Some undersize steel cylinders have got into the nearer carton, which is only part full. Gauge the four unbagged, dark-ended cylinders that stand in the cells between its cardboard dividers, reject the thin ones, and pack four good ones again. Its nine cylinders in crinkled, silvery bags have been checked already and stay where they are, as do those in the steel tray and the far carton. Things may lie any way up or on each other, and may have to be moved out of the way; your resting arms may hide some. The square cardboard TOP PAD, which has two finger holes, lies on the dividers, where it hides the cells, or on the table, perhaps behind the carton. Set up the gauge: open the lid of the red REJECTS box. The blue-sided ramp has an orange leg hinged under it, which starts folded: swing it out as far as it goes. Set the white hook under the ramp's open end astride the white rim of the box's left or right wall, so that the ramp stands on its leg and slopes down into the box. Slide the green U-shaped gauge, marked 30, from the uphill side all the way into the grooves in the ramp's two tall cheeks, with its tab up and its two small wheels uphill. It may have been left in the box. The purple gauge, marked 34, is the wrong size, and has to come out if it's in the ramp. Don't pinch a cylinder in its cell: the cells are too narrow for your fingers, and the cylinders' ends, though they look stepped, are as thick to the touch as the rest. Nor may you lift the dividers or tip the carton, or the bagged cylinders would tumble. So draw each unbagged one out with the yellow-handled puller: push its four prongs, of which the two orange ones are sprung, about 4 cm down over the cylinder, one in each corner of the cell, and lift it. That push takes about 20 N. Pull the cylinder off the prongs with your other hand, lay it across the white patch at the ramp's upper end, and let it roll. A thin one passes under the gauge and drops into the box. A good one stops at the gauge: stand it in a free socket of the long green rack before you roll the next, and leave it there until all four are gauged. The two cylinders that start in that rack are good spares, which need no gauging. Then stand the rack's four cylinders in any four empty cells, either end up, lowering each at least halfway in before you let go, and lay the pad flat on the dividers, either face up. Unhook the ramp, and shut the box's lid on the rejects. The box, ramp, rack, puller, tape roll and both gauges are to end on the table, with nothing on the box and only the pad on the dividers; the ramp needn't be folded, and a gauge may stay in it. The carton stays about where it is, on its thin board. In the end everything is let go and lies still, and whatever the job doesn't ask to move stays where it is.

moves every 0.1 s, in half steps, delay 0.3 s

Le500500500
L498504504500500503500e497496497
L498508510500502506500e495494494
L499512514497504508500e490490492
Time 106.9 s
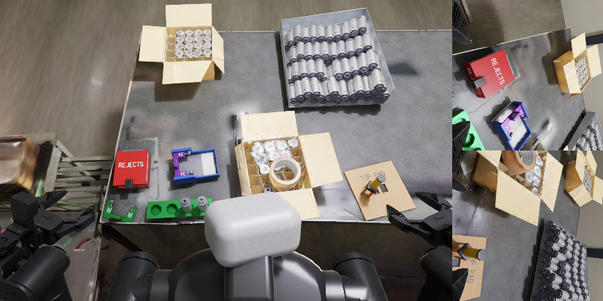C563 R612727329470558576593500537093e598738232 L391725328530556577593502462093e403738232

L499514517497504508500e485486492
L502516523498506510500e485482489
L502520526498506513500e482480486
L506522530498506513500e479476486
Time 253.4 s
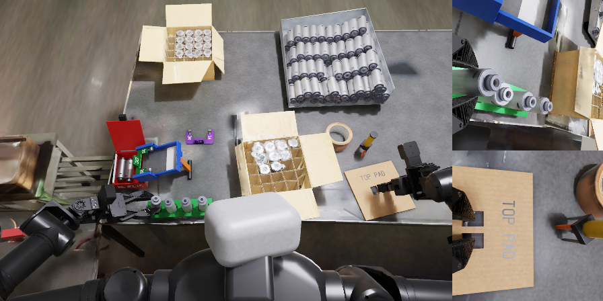C563 R631782357492594533597500525022e634683265 L433773337578554530535501406032e369685252

L499508499505502485490
L493510495505500482490
L490512492504500483490
L495512494500500492490
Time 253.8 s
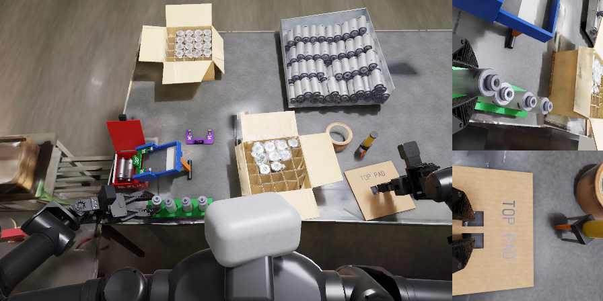C563 R631782357492594533597500525022e634683265 L433774338580551530535501406032e369686255

L497512494
L500504497
L500504497
hold
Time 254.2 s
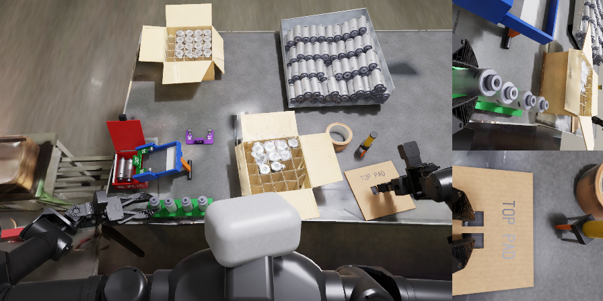C563 R631782357492594533597500525022e634683265 L432775337585543532535500406032e369688260

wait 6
L497508497502500496490
L496516496503500492490
L496516496500500494514
L497510497499500499512
L500504497499500501510
L496508496
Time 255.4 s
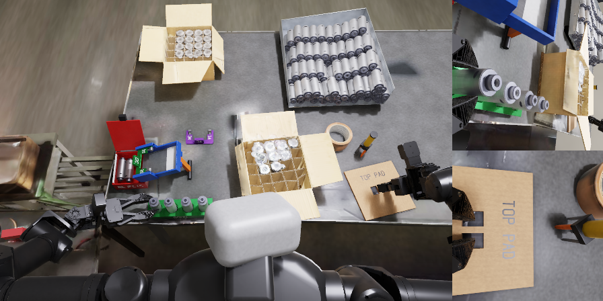C563 R631782357492594533597500525022e634683265 L432776337586539533535501406033e369689263

L496504498
L493504501
L494504500
L479480495
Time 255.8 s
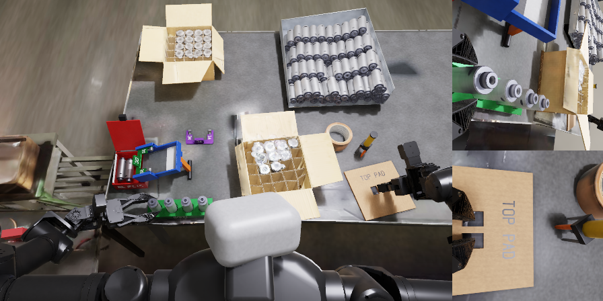C563 R631782357492594533597500525022e634683265 L432777336587538532535500406043e369689263

L467456490
L456444494495498518507
L456442494490498533507
L470444506493498536505
L480462508493498536500
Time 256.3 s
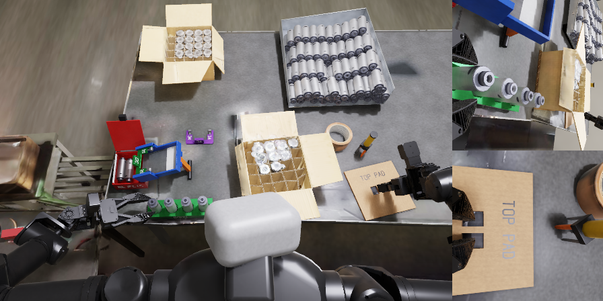C563 R631782357492594533597500525022e634683265 L428772334586542530534499406044e369687257

L493480504496500520500
L496490501
L494504497
L493504498
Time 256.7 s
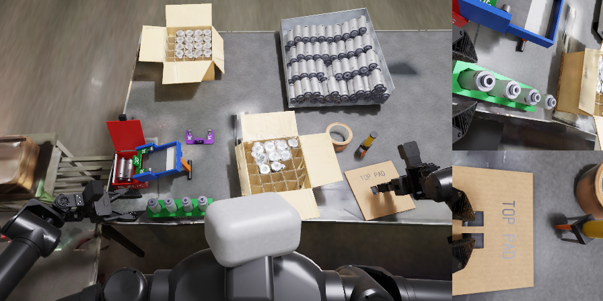C563 R631782357492594533597500525022e634683265 L423764334573563527534500406049e370681242

L493504498
L493506498
L493506498
L493506498
L494504497
L494504497
L496504498
L496504498
L496504498
L496504498
L496504498
L496504498
L496504498
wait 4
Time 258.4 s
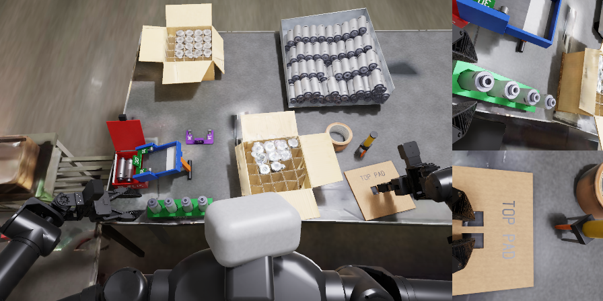C563 R631782357492594533597500525022e634683265 L423763334573563527534500406049e371681241

L515514505
L532528511
L543532509
L542530508
L525518504500502500460
L513506499500502500460
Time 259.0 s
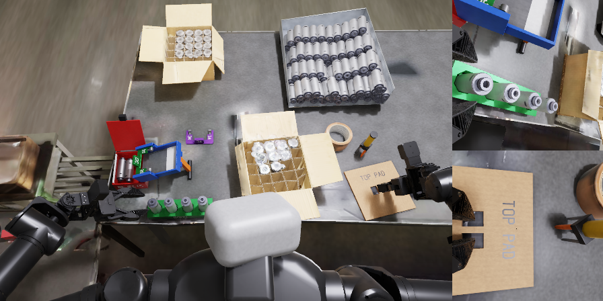C563 R631782357492594533597500525022e634683265 L426767336572564528536501407049e370682244

L504500499500502500460
L503500500500502500468
L503500500500502500468
L504500499500500500468
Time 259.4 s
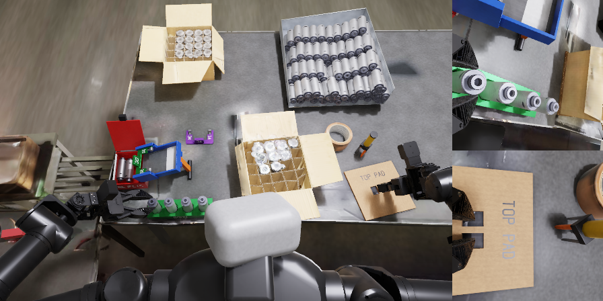C563 R631782357492594533597500525022e634683265 L430770336572564528535501406033e369682247

L506482500
L508466500
L508438503
L507422505
L520394504503502497490
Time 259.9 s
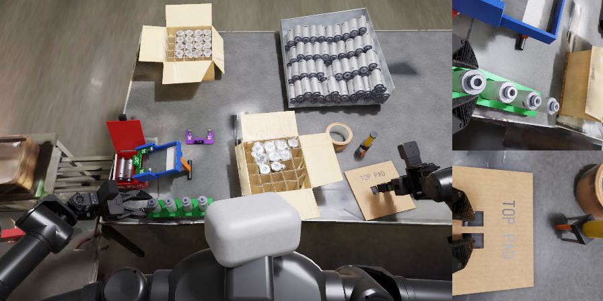C563 R631782357492594533597500525022e634683265 L430769336571565527536500407033e370682246

L532374506
L546360507504504499490
L549360504
L562374503504504499490
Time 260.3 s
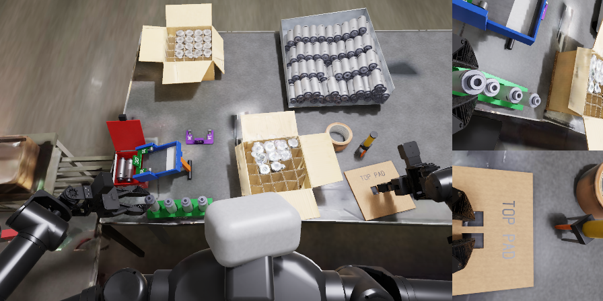C563 R631782357492594533597500525022e634683265 L431754335571565526536498407033e371680240

L573390504503502500490
L589432503500504500490
L599464505
L617486507499504499490
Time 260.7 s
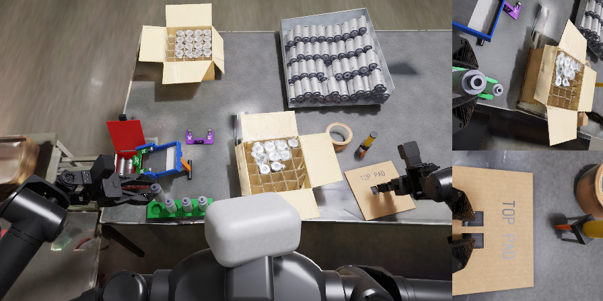C563 R631782357492594533597500525022e634683265 L442730335572565525536495407032e371679240

L631488513497504500490
L638488521497508500490
L637488529499508499490
L634490535499504499490
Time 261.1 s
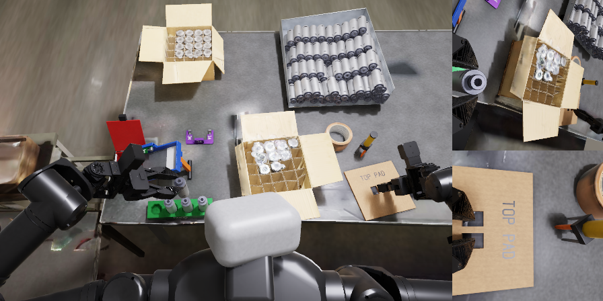C563 R631782357492594533597500525022e634683265 L462725337572565524537493408032e369679256

L634490535496504498490
L634494541496504498490
L632496545
L631510543497504497490
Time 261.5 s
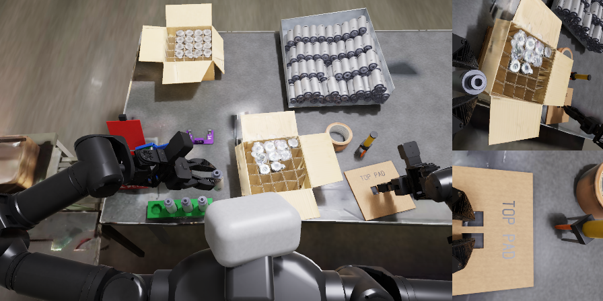C563 R631782357492594533597500525022e634683265 L489725343572566521536490407032e375678288

L628522543496504496490
L618544541
L610556538496500498490
L584546524
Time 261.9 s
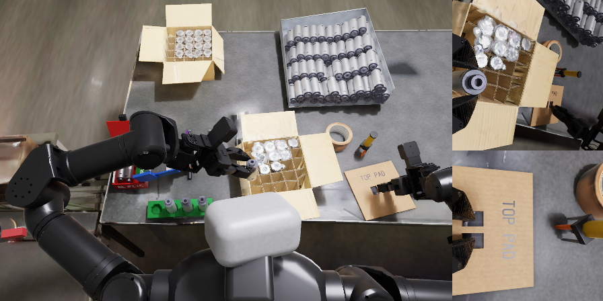C563 R631782357492594533597500525022e634683265 L514727353572567519535488407032e392678313

L563528519
L535508512
L515496502
L508490500
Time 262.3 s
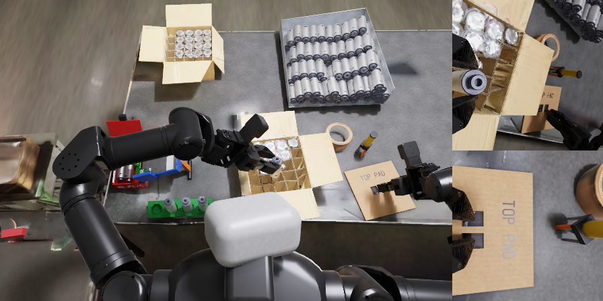C563 R631782357492594533597500525022e634683265 L532738359572567517535486407032e408682325

L507488502
L507488502
L507488502
L507488502
L507488502
L506490500
L506492500
L503494500
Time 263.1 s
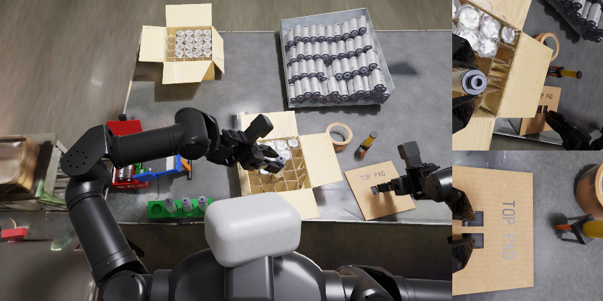C563 R631782357492594533597500525022e634683265 L535739360572567517535486407032e411683327

L503494500
L503496500
L503496500
L501496499
L501496499
L501496499
L503496500
L503496500
L501496499
L501496499
L502510496499502499490
L499522493
L496532493496500501490
L496534493
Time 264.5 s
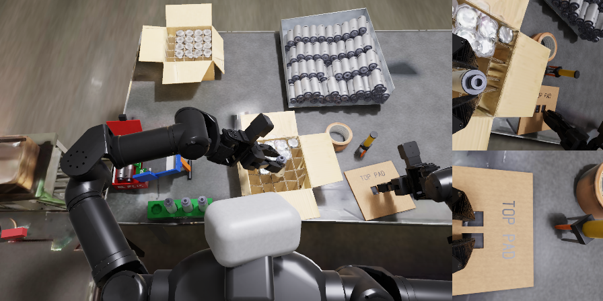C563 R631782357492594533597500525022e634683265 L535738360573566517534486407033e411683327

L499522499
L500516500
L500508506
L501508507
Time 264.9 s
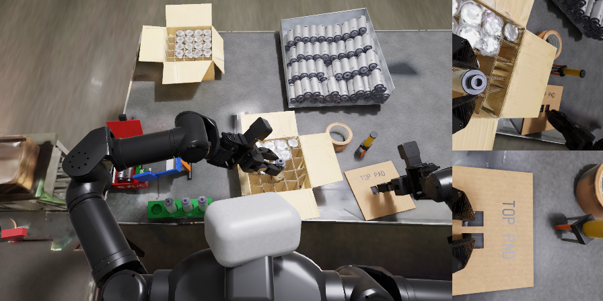C563 R631782357492594533597500525022e634683265 L535743359573567516534485407033e411685327

L503508497507500502490
L503510489513500502490
L502510485514502501490
L501510483514500501490
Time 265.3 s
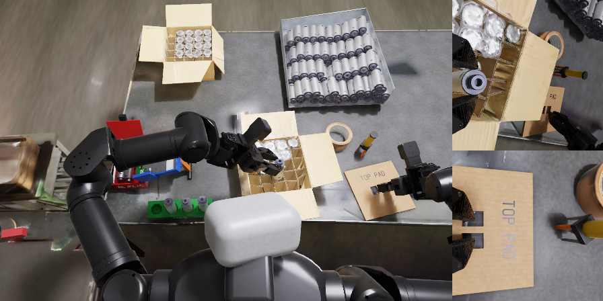C563 R631782357492594533597500525022e634683265 L535745361573567517534485407033e411686326

L501506489507500502490
L500504492
hold
hold
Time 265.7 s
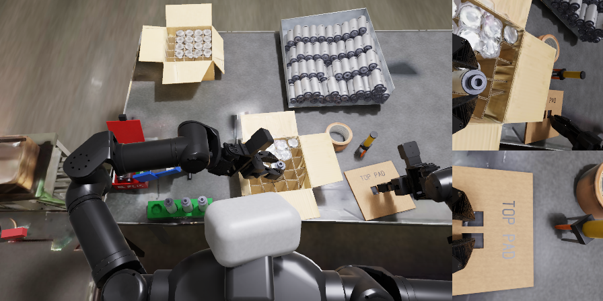C563 R631782357492594533597500525022e634683265 L535746359572565523535495406033e410687326

hold
L499520496506500500490
L499538493510500502490
L498558489
L499562493
L499556496
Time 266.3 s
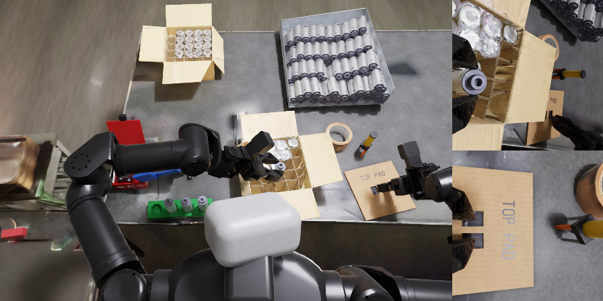C563 R631782357492594533597500525022e634683265 L535748358572565525534498406033e410689326

L500550494
L502528496500500500514
L502512496500500500510
L501500499501500499508
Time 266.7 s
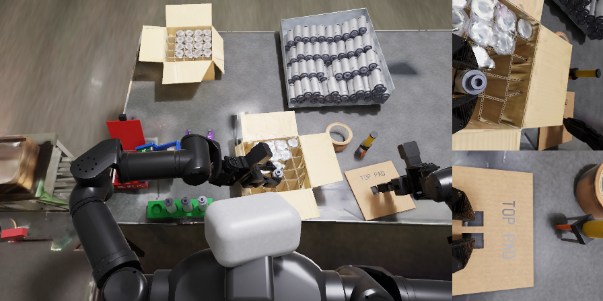C563 R631782357492594533597500525022e634683265 L535760358571565526534500406033e410694325

L497506497
L496508496
L494510497
L494510497
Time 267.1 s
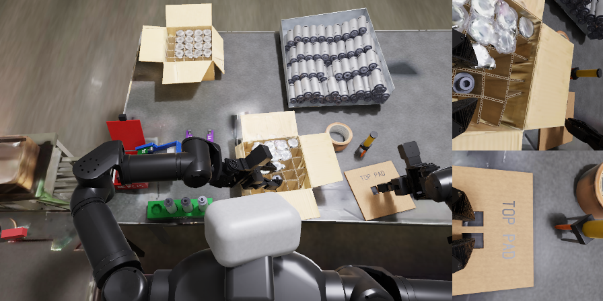C563 R631782357492594533597500525022e634683265 L536761358572564526534500406041e410695325

L494488497
L493466495
L472448496501500501509
L450446489501500501509
L417446483499498501507
L398444477
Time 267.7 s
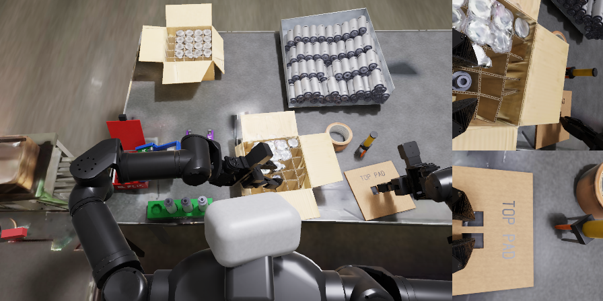C563 R631782357492594533597500525022e634683265 L535756357572564526534500406042e408692324

L382458477
L378470473
L372490473
L372500473
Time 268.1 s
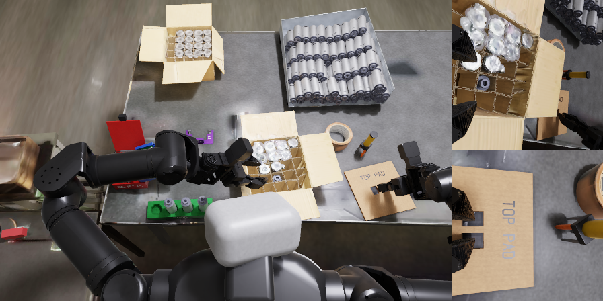C563 R631782357492594533597500525022e634683265 L519744353572564526534499406049e394685314

L370508470501498501500
L368510468
L371510468
L373510470
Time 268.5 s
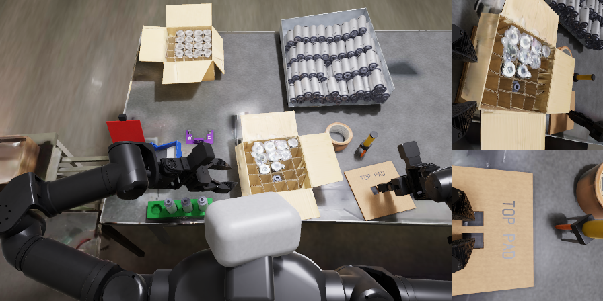C563 R631782357492594533597500525022e634683265 L494740347572564526533501406050e377682292

L378516470
L382526472497494500500
L391554472496494498500
L394578472494496500500
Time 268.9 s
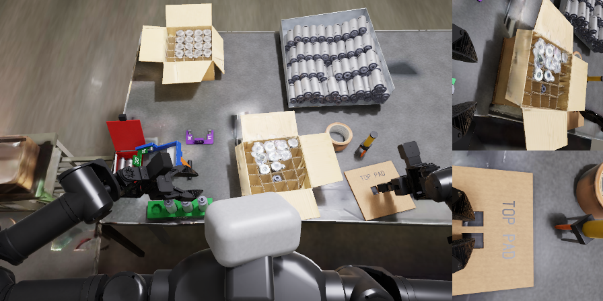C563 R631782357492594533597500525022e634683265 L469740341573564526532502405050e369681263

L405594470493496501500
L412600474494494500500
L435582476494496500500
L451562479493496501500
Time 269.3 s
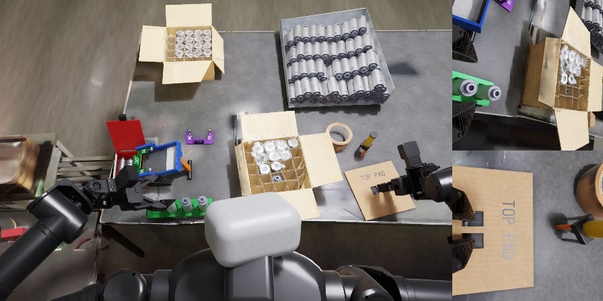C563 R631782357492594533597500525022e634683265 L448749337573563527533503406050e370681245

L478530488
L492516491
L499508493
L499508493
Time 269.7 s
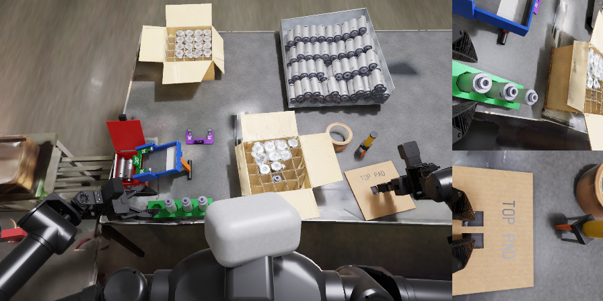C563 R631782357492594533597500525022e634683265 L436762334572563528535502406050e370681242

L499508493
L499508493
L499508493
L499506496
L500504497
hold
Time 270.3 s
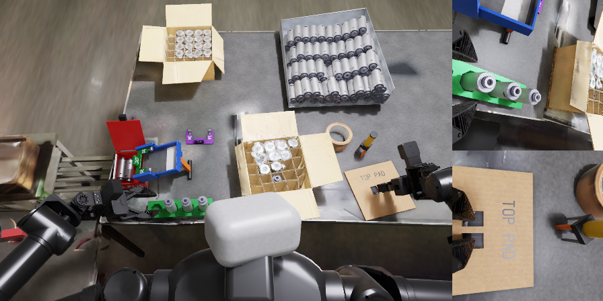C563 R631782357492594533597500525022e634683265 L436763334572564527535501406050e370681242

hold
L518516508
L538530515
L546534512
L545532511
L527520506499502499460
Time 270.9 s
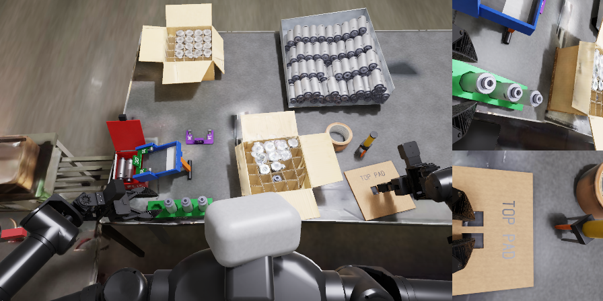C563 R631782357492594533597500525022e634683265 L438765335572564528536501407050e370682244

L510506499499502499460
L500502500500500500460
L500500500500500500469
L500500500500500500468
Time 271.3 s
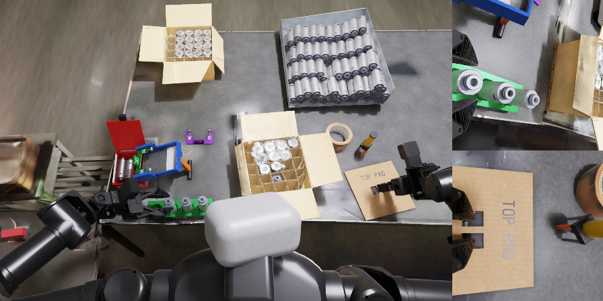C563 R631782357492594533597500525022e634683265 L444770337572564527534501406036e369684252

L500500500500500500468
L503484500
L504468502
L503442503
L501424504
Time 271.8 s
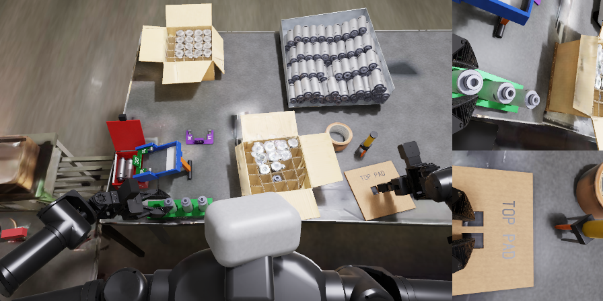C563 R631782357492594533597500525022e634683265 L444770337572564527534500406032e369683251

L509396510
L516376518503502497490
L523360522504504499490
L523358525504504499490
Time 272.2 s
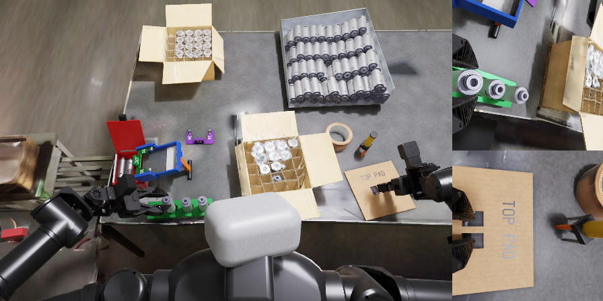C563 R631782357492594533597500525022e634683265 L444760336572565525535498406032e369682247

L534372529504506499490
L542390532503506500490
L555432531501508499490
L560464537501508499490
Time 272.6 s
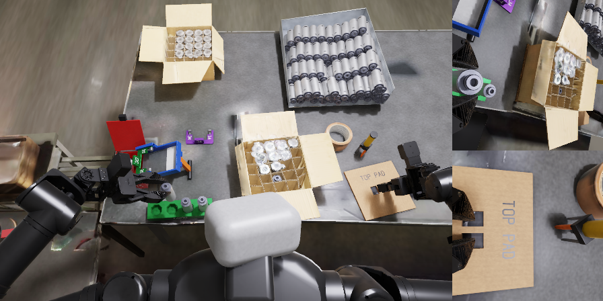C563 R631782357492594533597500525022e634683265 L448735338573564523533496406032e370681248

L589486535496508498490
L614488540496510498490
L630490533497512497490
L630490533497510497490
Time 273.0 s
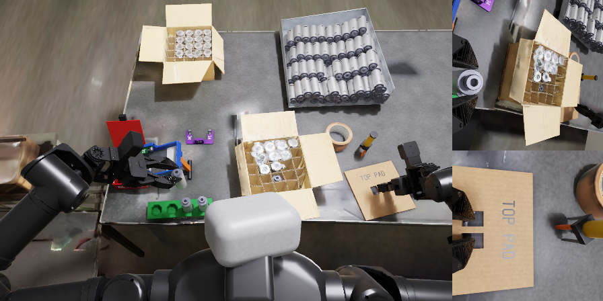C563 R631782357492594533597500525022e634683265 L460725345574565519530494405032e369680264

L632494526494508497490
L632494526496508498490
L632510523496508498490
L629524523496508498490
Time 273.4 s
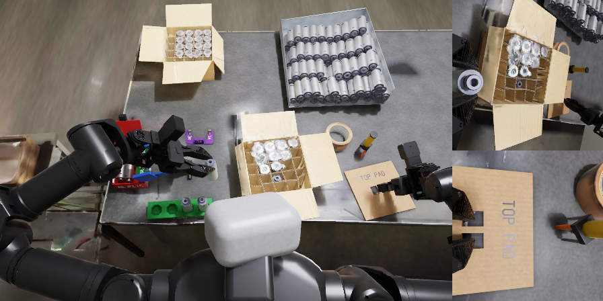C563 R631782357492594533597500525022e634683265 L485724352576564512524490404032e376677290

L619544519494506497490
L612556517497504497490
L582550510496504498490
L558534504
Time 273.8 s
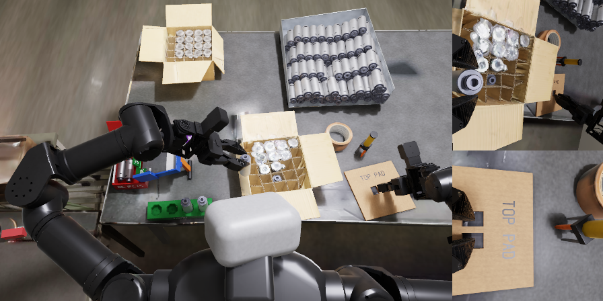C563 R631782357492594533597500525022e634683265 L510729357576565507520487403032e391677312

L529510509
L513498505
L504490504
L506490503
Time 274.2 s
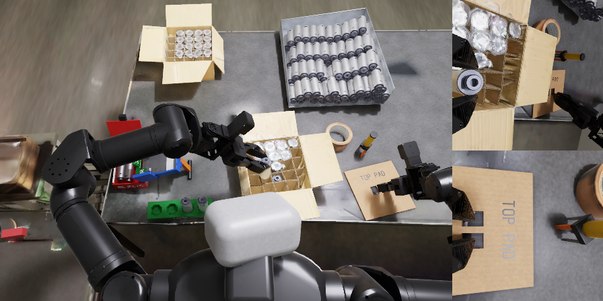C563 R631782357492594533597500525022e634683265 L525739359576565504518485403032e402681322

L507490502
L506490503
L506490503
L506490503
L507490502
L506490503
L504492502
L504492502
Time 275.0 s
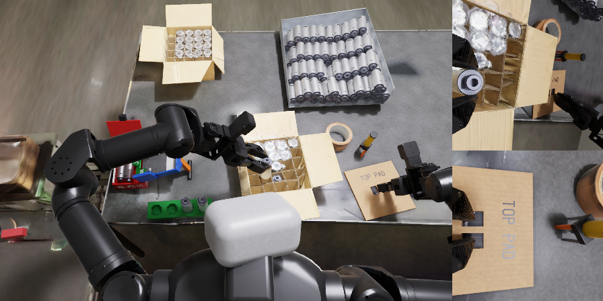C563 R631782357492594533597500525022e634683265 L525739359576565504518485403032e403682322

L504492502
L504492502
L504492502
L503494500
L501494501
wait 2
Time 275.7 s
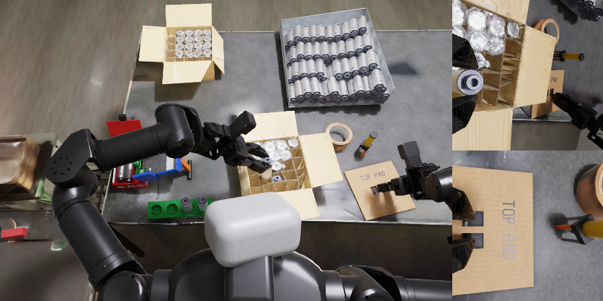C563 R631782357492594533597500525022e634683265 L526739359577564504518485403032e403682323

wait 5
L501512499
L503526494499500501490
L502538493
L502538493498502504490
L500526500
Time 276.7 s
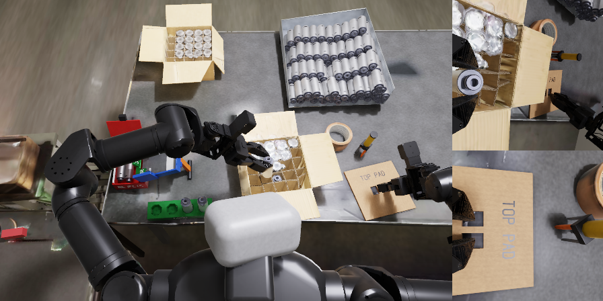C563 R631782357492594533597500525022e634683265 L526739359577564504518485403032e403682323

L499518501
L498514504
L498512504
L501510499506500500490
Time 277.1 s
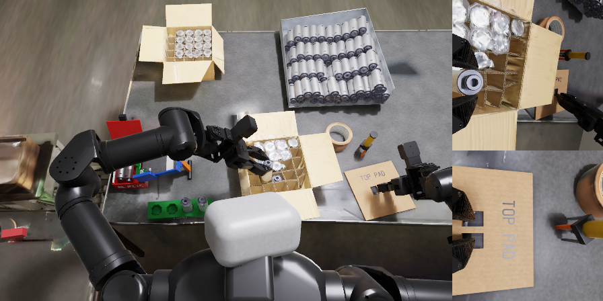C563 R631782357492594533597500525022e634683265 L526744359576565503518485403032e404684323

L502512490511500501490
L501514486515500502490
L499514484514500504490
L499508490507500502490
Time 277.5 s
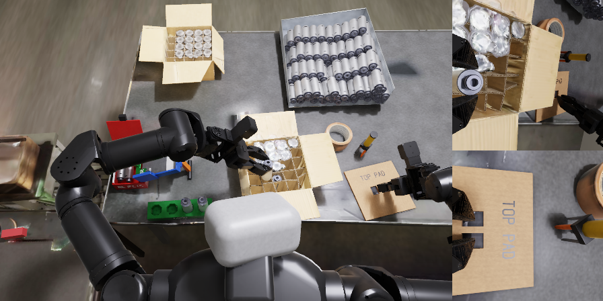C563 R631782357492594533597500525022e634683265 L527745360576565505518487402032e404685323

L499506493
L499504499
L499504499
L497504500
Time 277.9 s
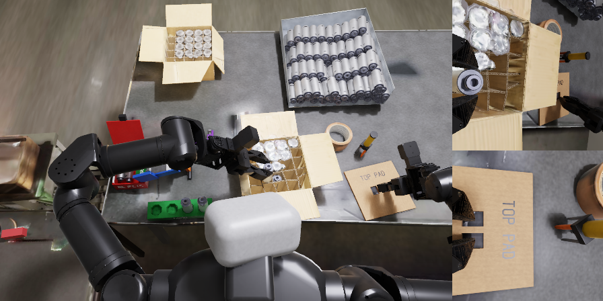C563 R631782357492594533597500525022e634683265 L527746357575565510518495402032e403685322

L497504500
L497504500
L499504499
L499504499
L499504499
L499504499
L500504500
hold
L499522496506500500490
L500540492510500502490
L499558490506500503490
L499562493
L499558496
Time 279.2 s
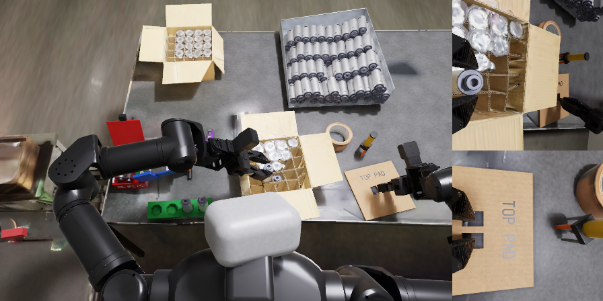C563 R631782357492594533597500525022e634683265 L527749358575565512518498402032e403687322

L499552496
L502530496500500500514
L500512494500500500511
L503502497500500500508
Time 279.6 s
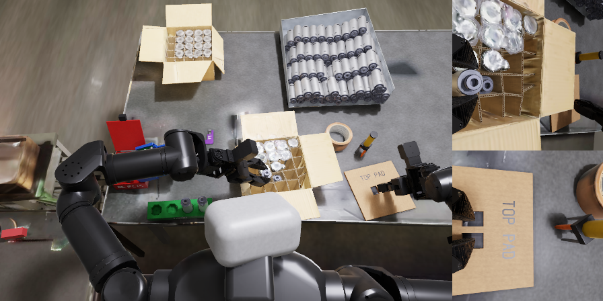C563 R631782357492594533597500525022e634683265 L527759357575565514518500402032e403692321

L496510496
L496510496
L496510496
L496510496
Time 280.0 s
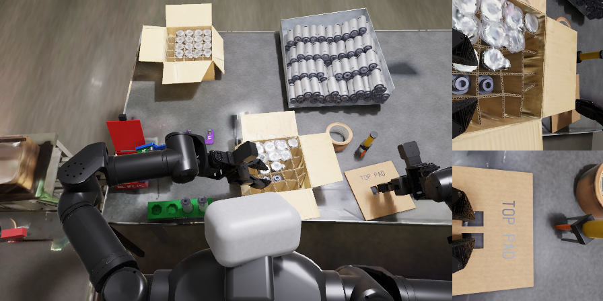C563 R631782357492594533597500525022e634683265 L527761357575564514518500402041e403693321

L496488496
L495464494
L482428489501498501509
L464410481501496501509
L452422476503494500507
